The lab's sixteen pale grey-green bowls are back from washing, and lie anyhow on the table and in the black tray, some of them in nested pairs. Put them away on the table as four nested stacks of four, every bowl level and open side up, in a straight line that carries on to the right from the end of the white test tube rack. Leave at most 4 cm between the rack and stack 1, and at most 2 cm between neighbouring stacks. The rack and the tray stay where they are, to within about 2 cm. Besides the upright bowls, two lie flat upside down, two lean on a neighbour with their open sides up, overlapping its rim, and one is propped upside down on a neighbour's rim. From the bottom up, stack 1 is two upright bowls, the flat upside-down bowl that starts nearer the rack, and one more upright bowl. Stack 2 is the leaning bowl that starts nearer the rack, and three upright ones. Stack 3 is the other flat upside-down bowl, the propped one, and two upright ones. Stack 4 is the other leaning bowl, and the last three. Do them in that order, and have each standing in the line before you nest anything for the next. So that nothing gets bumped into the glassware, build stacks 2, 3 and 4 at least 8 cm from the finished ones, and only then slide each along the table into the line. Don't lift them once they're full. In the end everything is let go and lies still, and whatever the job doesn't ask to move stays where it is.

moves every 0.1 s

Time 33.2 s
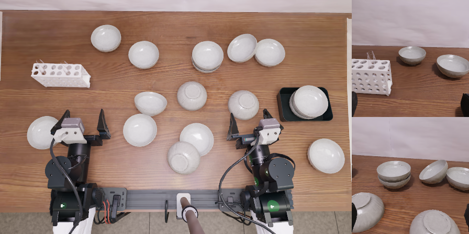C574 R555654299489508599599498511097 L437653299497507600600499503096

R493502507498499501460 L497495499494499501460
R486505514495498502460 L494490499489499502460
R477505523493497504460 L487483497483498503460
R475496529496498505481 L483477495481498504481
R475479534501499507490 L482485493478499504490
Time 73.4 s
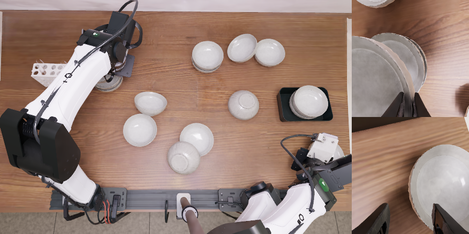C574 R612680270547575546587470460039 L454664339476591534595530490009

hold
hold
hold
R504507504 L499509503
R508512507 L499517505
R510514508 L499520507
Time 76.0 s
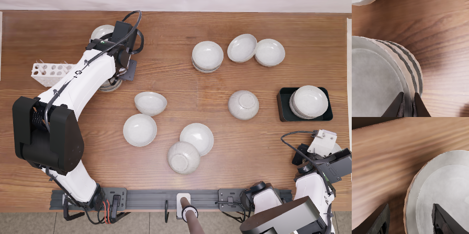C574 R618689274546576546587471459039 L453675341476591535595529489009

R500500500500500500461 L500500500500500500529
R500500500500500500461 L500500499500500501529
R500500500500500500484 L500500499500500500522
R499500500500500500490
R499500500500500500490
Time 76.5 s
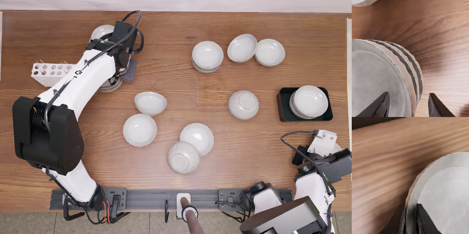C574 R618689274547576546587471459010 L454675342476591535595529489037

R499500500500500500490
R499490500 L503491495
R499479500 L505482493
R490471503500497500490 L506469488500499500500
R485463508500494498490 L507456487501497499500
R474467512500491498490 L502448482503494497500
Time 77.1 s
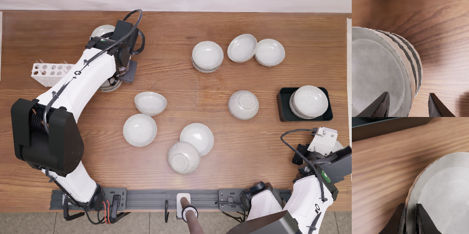C574 R615683275545575548588471462010 L454673339475592531595530489037

R466475511499490500490 L495448476504491496500
R461483510499490502490 L484460467503490495500
R461484509498491502490 L480472462501489495500
R463482510499492501490 L475486459500489495500
R464480510500493500490 L474493459499489494500
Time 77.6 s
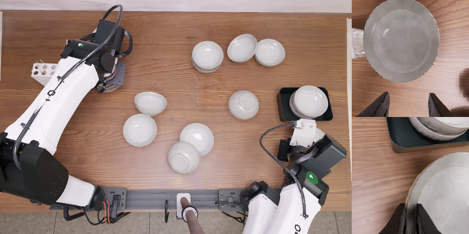C574 R598677281535576555594472480010 L449660329476591533597526499037

R466480509500494499490 L475496461500489493500
R467480509500495499490 L477496463501490493500
R468480510501496499490 L478497465502490493500
R469480511501496499490 L478498466502490493500
R470479511502497498490 L478500468503490493500
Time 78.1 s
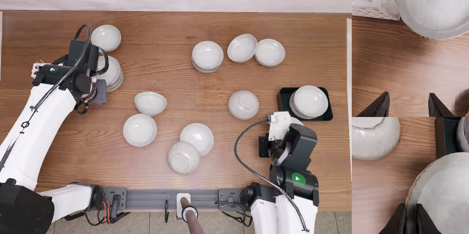C574 R578673286522577559596473500010 L436662312476593528597520514037

R471477512503498498490 L478500470503491493500
R471477513504498498491 L479501470504491493500
R472478514504498499490 L479501471504492493500
R472478516504498499490 L480502471503493493500
R471478517505498499490 L480502472503494493500
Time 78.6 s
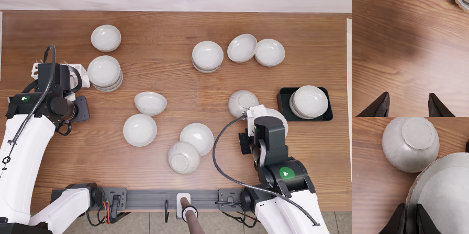C574 R562670290513578561595473514010 L425664299478594525595514529037

R469477518505497499491 L480502472503494494500
R467477519506497499491 L481502470503494494500
R467475521507497500491 L481500471503495494500
R466475523507496500491 L482500471503496494500
R465474524508495501491 L492499480502499495500
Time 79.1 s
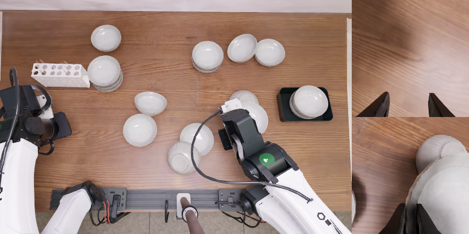C574 R547668294507580559592472528010 L414665287479595525590508543037

R462473525508494501491 L501499489501503496500
R460473525509494502491 L507498497500505497500
R459474525508494502491 L507499499500504497500
R460475525508493502491 L507499499500502498500
R459475525508493502491 L506498499
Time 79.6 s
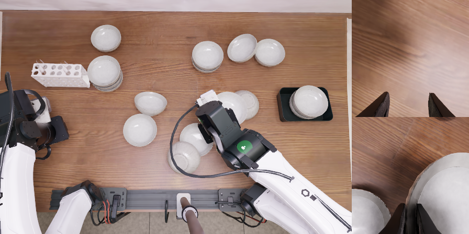C574 R531665299498580560588472539010 L414665285482595525591507541037

R458475525508492502491 L504498499
R456476524507491502491 L503498500
R456476524507490502491 L502497501
R454477523506489502491 L501498501
R453478522506488502491 L500498501
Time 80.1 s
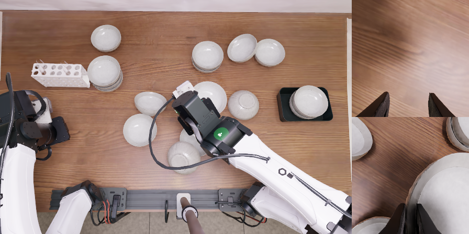C574 R515662306491579561582472549010 L415665285483595525592506540037

R451478522505488502491 L499498501
R451479521505487502491
R451479521505487502491
R451480520505487502491
R450480519505487502491
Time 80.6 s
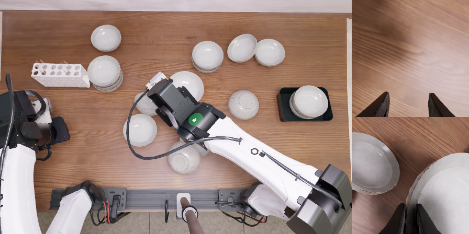C574 R500659311483579559575472559010 L415665285483595525592506540037

R450481519505486503491
R450481519505486503491
R450482519505486502491
R449482519504486502491
R449483518504486502491
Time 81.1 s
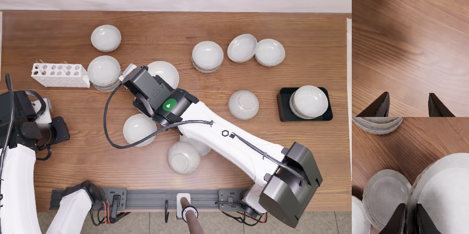C574 R482657317473578557566472570010 L415665285483595525592506540037

R451484516503486502491
R453487515503486501491
R454489514503486500491
R454491513503485500491
R454491513502485500491
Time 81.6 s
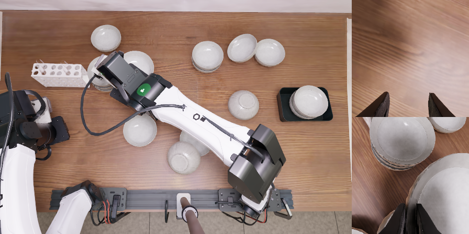C574 R462655325462576553554472579010 L415665285483595526591506540037

R454492513502485500491
R455493512502486499491
R469495507502489499491
R473498505501489499491
R476499504501490499491
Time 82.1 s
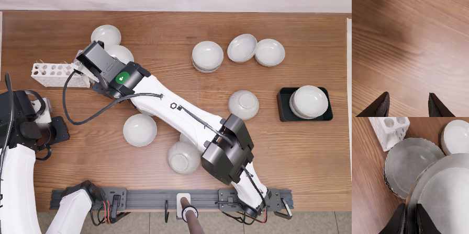C574 R448655329456576548544472585010 L415665285483595526591506540037

R473497508502490500491
R479498505502492500491
R483501503502493499491
R486502502502493499491
R485500503502493500491
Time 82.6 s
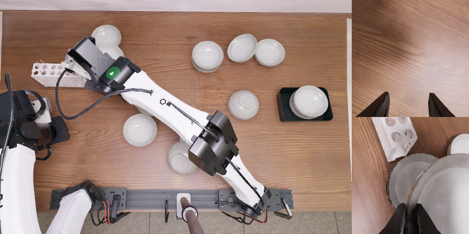C574 R442656331453576545538472588010 L415665285483595526591506540037

R486501503502494501491
R487500503502494501491
R488500503502495501491
R487499504502495501491
R488498504502495501491
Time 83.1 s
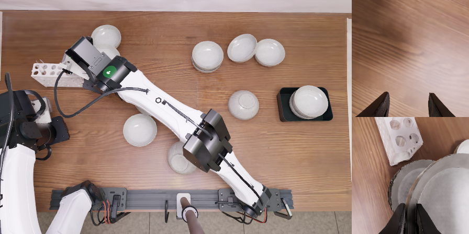C574 R439658332452577543535472590010 L415665285483595526591506540037

R491497503502496501491
R494497501502496501491
R495496501502497501491
R495495501502497501491
R495495502502497501491
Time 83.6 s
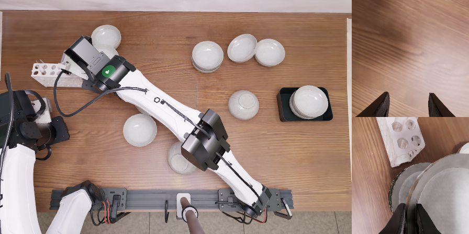C574 R438659332451577542533472590010 L415665285483595526591506540037

R495495502502498501491
R496497502
hold
hold
hold
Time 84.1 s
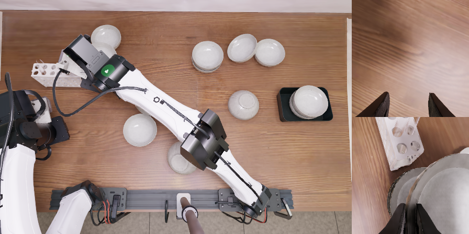C574 R437658332450576542531471590010 L415665285483595526591506540037

hold
hold
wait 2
R499509499
R498517499499500498491
R497522499
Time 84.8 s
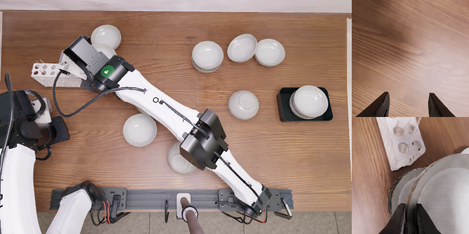C574 R436660332450576542531471590010 L415665285483595526591506540037

R497523500499500497491
R498522501
R499520501
R499517502
R499513502500501499491
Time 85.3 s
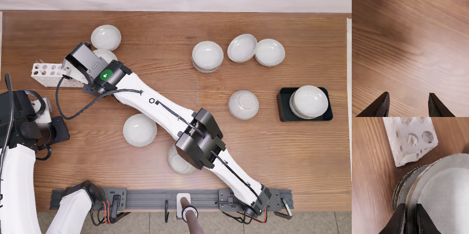C574 R436666331452578540530472591010 L415665285483595526591506540037

R499511503
R499512503
R499511503
R500510503
R501509502
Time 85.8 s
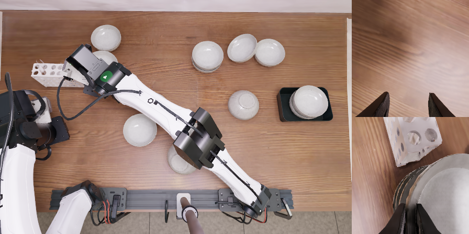C574 R435668332452578540530472591010 L415665285483595526591506540037

R501507502
R501505502
R501505502
R501505502
R501503501
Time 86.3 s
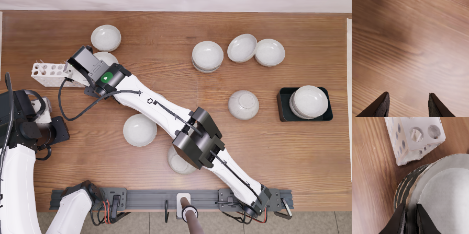C574 R435670332452578539530472591010 L415665285483595526591506540037

hold
hold
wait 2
R501499501
hold
hold
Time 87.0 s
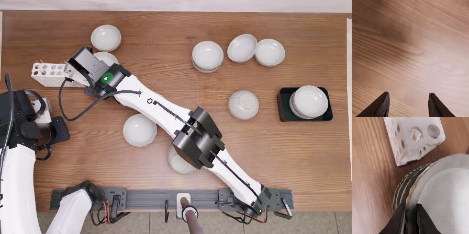C574 R435670332452578540530472591010 L415665285483595526591506540037

R501499500500500500529
R501499500500500500529
R501499500500500500522
R502500498
R502500498
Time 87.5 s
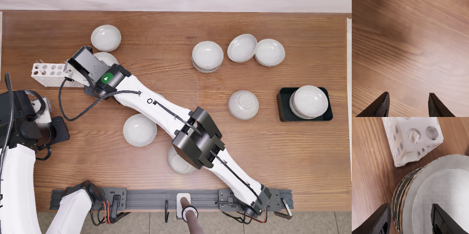C574 R435670332452578541530471591037 L415665285483595526591506540037

R502499498
R506490495
R511482490
R515468488500499499500
R514451488502498500500
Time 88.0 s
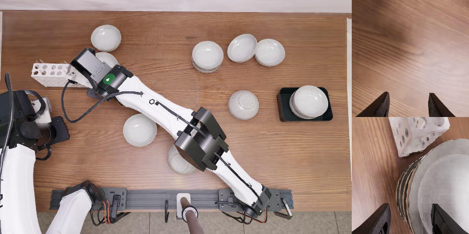C574 R438669330454580539529472591037 L415665285483595526591506540037

R515444491502497499500
R517445493501496496500
R523450496501495494500
R531459497500495492500
R541478497497495488500
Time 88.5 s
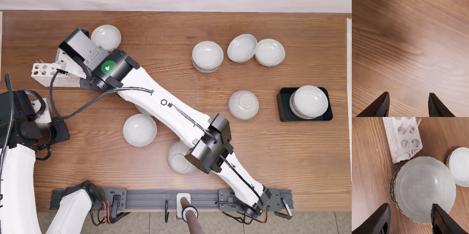C574 R441648328452577541526468591037 L415665285483595526591506540037

R548483500497495487500
R550482503497495489500 L509501505
R551482502498494490500 L517502509499501500500
R550479501498493492500 L527502514498501499500
R549479500499492493500 L529502516497499500500
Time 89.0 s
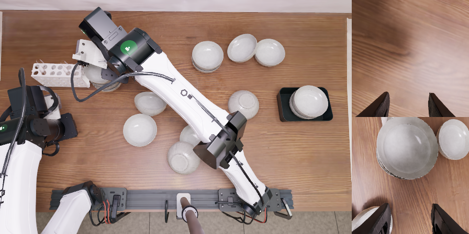C574 R458643331462584538518466592037 L420665288485595526593505536037

R549486500499492493500 L531501517497497500500
R548494500498491493500 L531501515497495501500
R546499501497491493500 L530501514497494501500
R545500502498491493500 L529502513496494501500
R545502502498492493500 L529502513496494501500
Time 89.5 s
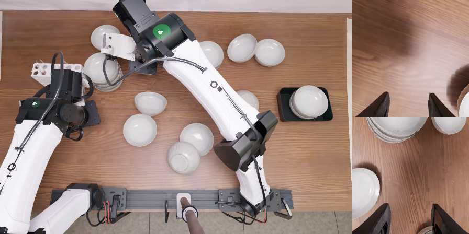C574 R479640335468588536509465593037 L437666297488596524594504533037

R545502501498491493500 L529502513495495502500
R544502503499491494500 L530502512495495502500
R544503503499491494500 L529502512495496502500
R543506502498491494500 L529503511495496502500
R541506504499491495500 L528504511495496502500
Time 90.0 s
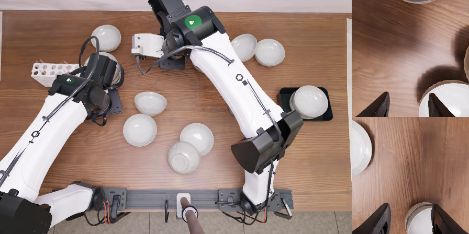C574 R495643338474591534501465594037 L451666304489597520595504532037

R540508504499491495500 L528505512495497503500
R540510504499491495500 L528506511495497503500
R539510505500491495500 L528507511495498503500
R538511506500491496500 L528508511494498503500
R537512506500491496500 L524513511494498503500
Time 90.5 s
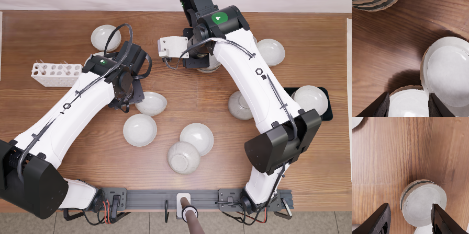C574 R514649341481593531491467594037 L467667313490598518595504531037

R536513507500491496500 L521519509494498503500
R535515506500491495500 L511516502495498503500
R534517506500491495500 L503511497496498503500
R533520506500491495500 L499504496497499502500
R532521507500492495500 L498502496498499502500
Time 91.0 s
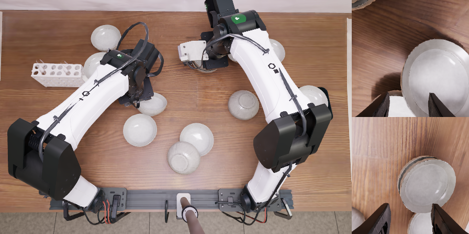C574 R529657345486595529482469593037 L471671316489598514594506532037

R522513504500493497500 L498502496498499502500
R518514504500494497500 L497503495497499502500
R515517503500494497500 L497503496498500502500
R516521502499495497500 L498503496498500502500
R514516501499496497500 L498502497
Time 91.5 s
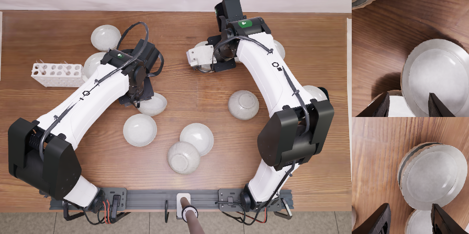C574 R535664347487595529476468592037 L471671315488598514594507533037

R512514502499497497500 L498502497
R509514501499498497500 L498501498
R508517499497498497500 L498500500
R508517498497498498500
R508517499497498498500
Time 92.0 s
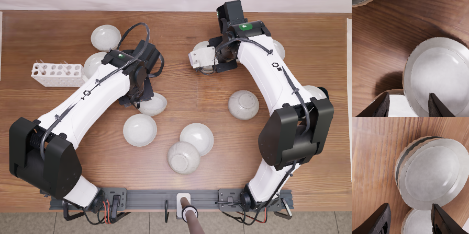C574 R536666348489594531472467590037 L471672315487598513594508533037

R508519498496499498500
R508519498496499498500
R507519498496499498500
R507518497495499498500
R506515496495500498500
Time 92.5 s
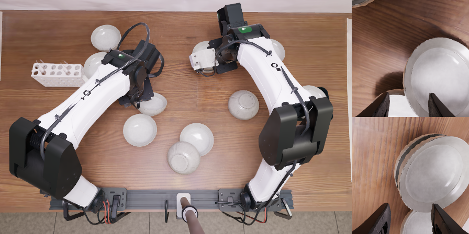C574 R537668349489594533471466589037 L471672315487598513594508533037

R506514496495500498500
R506515495494500498500
R505515495494500499500
R505513495494500499500
R504508495496500499500
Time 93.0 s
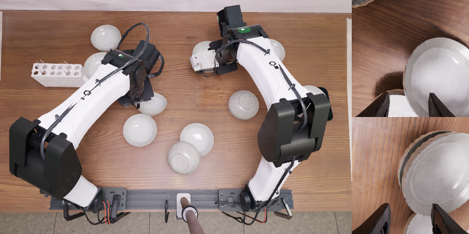C574 R539672349491595529471469591037 L471672315487598513594508533037

R501502496
R500499498
R499499498
R499498499
R499498500
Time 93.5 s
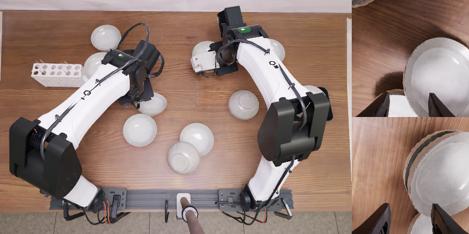C574 R539672348491596528471471591037 L471672315487598513594508533037

R499498500
R499498500
R499498501
R500498501
hold
R500498501
R499498501
R499498500
R500498501
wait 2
R499498500
hold
L499509500
L498515500500499499500
L497519499
L497520499499499498500
L498518500
L498515501
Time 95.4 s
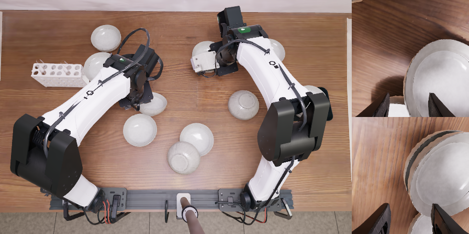C574 R539672348491596528471471591037 L470677315487598512594508534037

L499515500
L500512500
L499512499
L499512499
L499513498
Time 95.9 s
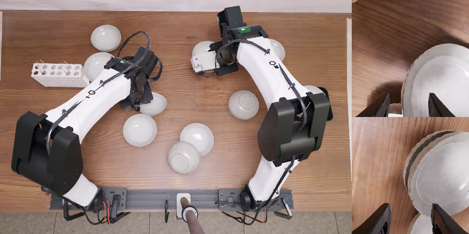C574 R539672348491596528471471591037 L470680315488598513594507534037

L499511498
L500508498
L500506497
L499505497
L499505497
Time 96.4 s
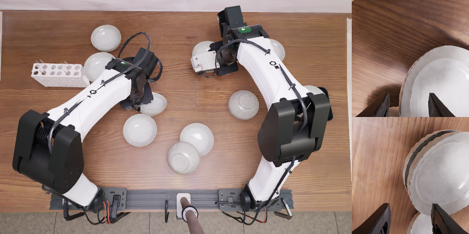C574 R539672348491596528471471591037 L470681316488598513594507534037

L499505496
L499504497
L500502498
hold
hold
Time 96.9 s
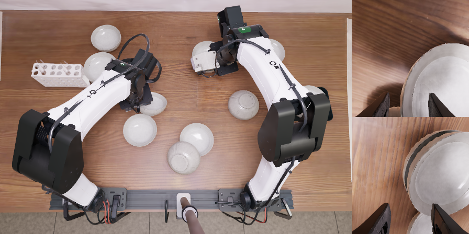C574 R539672348491596528471471591037 L470682315489599512594507534037

hold
hold
L499500500500499500463
L499500500500499500463
L500500500500500500484
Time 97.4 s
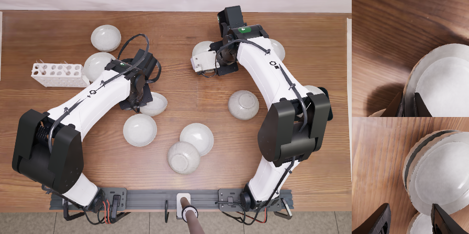C574 R539672348491596528471470591037 L470682315489599512594507534011

L500500500500500500490
L500499500500500500490
L500500500500500500490
L501491503
L502482506
L504471512
L506462516502500499490
L508466520508498498490
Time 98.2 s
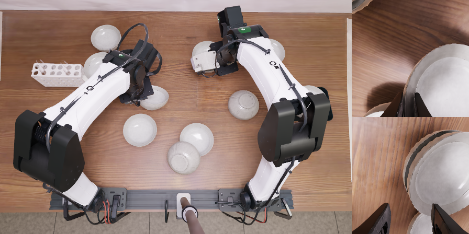C574 R539672348491596528471471591037 L471675319490598514594504534011

L510474521514497497490
L512486524518496497490
L516489532524495496490
L520492537528494494490
L523493541531494493490
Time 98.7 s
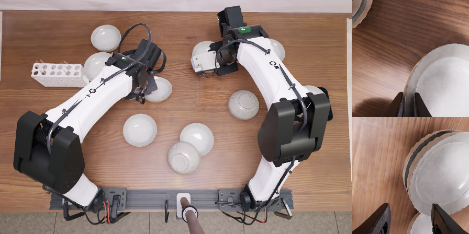C574 R539672348491596528471471591037 L474676325491596526593499537011

L518488535526495494490
L517486535526495494490
L517485534525495493490
L516488532524495494490
L514485527521496494490
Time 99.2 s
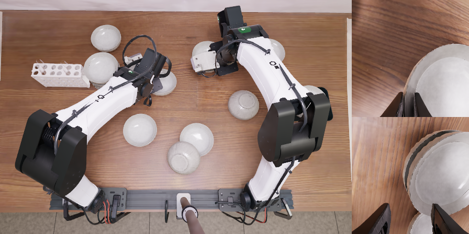C574 R539672348491596528471471591037 L478680333493588546591486540011

L513485525520497494490
L511487522518497495490
L510489519517497496490
L511488519516497495490
L511489519516497495490
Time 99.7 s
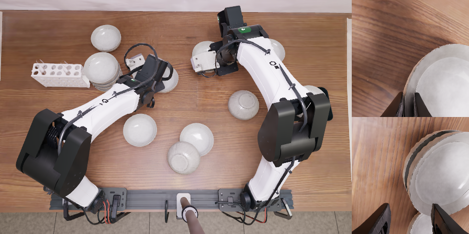C574 R539672348491596528471471591037 L480682336494583556589479540011

L510490519515497495490
L510490517514497496490
L509489515512498497490
L508489513510498497490
L507489511508498498490
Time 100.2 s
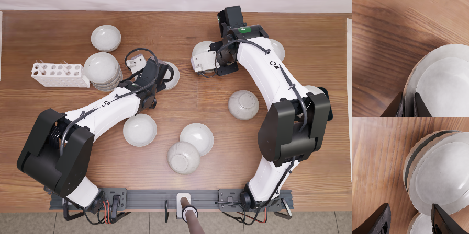C574 R539672348491596528471471591037 L481683338495578562589475539011

L506490510507498498490
L506491509506499498490
L505491508506499498490
L503493506504499499490
L502496504
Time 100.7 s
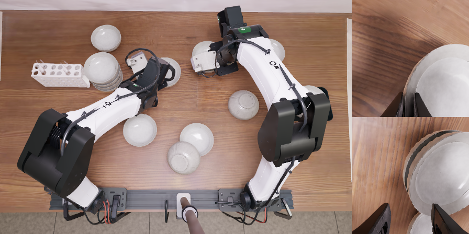C574 R539672348491596528471471591037 L482681340495575566588471539011

L501498502
L501498501
hold
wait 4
R499508503 L500505500
R498514506 L500509500
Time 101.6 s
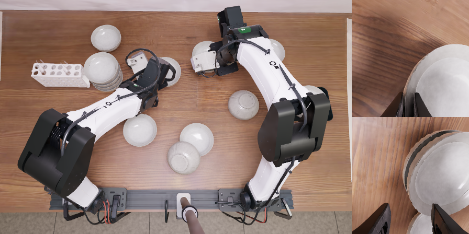C574 R539672348491596528471470591037 L482680340495575566588471539011

R498517507 L500512500
R498520507 L500512499
R499524506 L499512498
R499525505 L498512497
R499524504 L497513496
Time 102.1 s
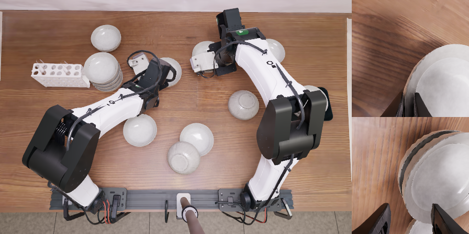C574 R539675350491595530471469590037 L483683341495574567587470539011

R499519504 L497512496
R499519503 L497511496
R499520503 L497512496
R499521503 L497512496
R499520502497500500500 L497511495
